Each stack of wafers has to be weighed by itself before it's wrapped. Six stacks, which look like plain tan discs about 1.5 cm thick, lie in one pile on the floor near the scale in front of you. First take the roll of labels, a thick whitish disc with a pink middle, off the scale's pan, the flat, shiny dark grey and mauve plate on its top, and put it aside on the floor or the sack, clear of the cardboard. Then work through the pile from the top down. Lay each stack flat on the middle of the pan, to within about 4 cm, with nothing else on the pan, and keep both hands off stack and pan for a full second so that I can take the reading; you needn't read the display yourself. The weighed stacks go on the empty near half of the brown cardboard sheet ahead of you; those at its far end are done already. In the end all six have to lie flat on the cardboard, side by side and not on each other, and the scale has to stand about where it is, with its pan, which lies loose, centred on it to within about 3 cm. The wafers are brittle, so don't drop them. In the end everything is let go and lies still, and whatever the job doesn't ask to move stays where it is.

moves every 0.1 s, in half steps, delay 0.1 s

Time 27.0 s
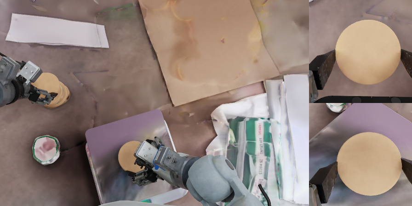C573 R484763296443577528545501589083e576698199 L417775350528589537582498442084e372649258

R496484502 L502486502
hold
hold
hold
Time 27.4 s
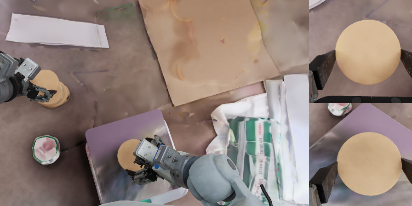C573 R484760296442577528545501589083e575698198 L417772351528588537582498442084e371647258

R512500517
R526500533
R541502551502506500490
R547504559502510500490e492506513
R547506559500512500490e487506512
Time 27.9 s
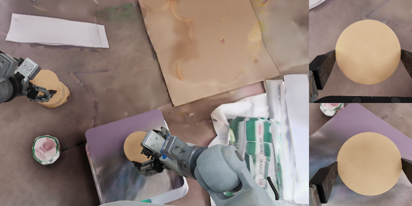C573 R490760304443576530548501588083e575699201 L417772350528588537582498442084e371647258

R547504559500514500490
R547504559500516500490
R547504559500516500490
R547504559500516500490
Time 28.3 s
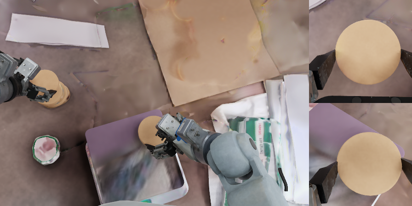C573 R498761314446576535555501583083e573700204 L417772350528588537582498442084e371647258

R547504559500518500490
R545504559500520500490
R545504559502520500490
R547506559502520500490 L517498488
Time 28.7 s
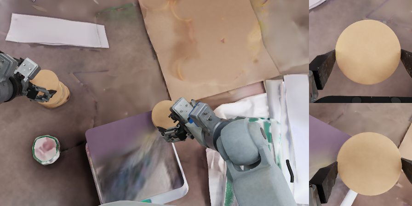C573 R508762325451576542565501576083e571701207 L417772350528588537582498442084e371647257

R547508557500520500490 L531496476
R547510557500520500490 L549494460
R545512557500522500490 L557492453
R545518557500522500490 L560492450
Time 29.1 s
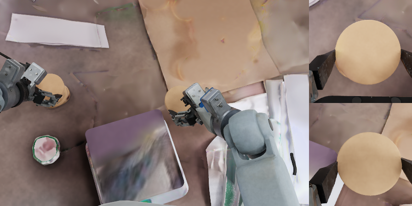C573 R517764336457576548576501566083e567702211 L423771346527588538582499443084e370646256

R543520555500522500490e492504531 L563492452
R545522555500522500490e496502533 L559494453
R547524553500520500490 L558494451
R545524553500520500490 L558494449
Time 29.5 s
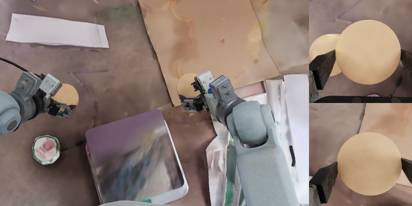C573 R526768347465576555585501553083e564703217 L434769337527588538582499443084e369645254

R545524555500522500490 L560494448
R543522555500522500490 L560494448
R543522553500522500490e505498542 L562494448
R543522553500520502490e516496544 L564494448
